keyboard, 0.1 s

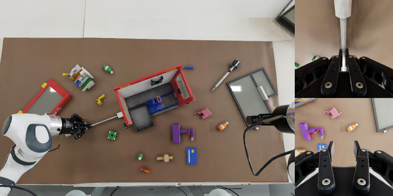R 380 550 7, 0 100 0, 100 0 6, 40. L -293 868 -25, 53 84 -4, -33 25 91, 8. Camera 890, 2 99 14, 100 -2 0

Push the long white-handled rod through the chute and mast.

R> x1 L> d2 w1 x8
